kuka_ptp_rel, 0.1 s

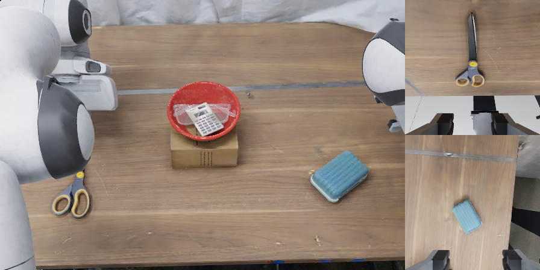R joints 29 -15 -34 -139 -10 126 132, 457 -297 295, 0 0 -100, -100 -9 0, 50. L joints 5 55 -1 -67 6 71 50, 569 307 128, -78 3 -63, -4 -100 0, 35. Camera 11 43 874, 57 -2 -82, -4 -100 0

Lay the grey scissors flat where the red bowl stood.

R: GRIP(50.2)
L: GRIP(34.8)
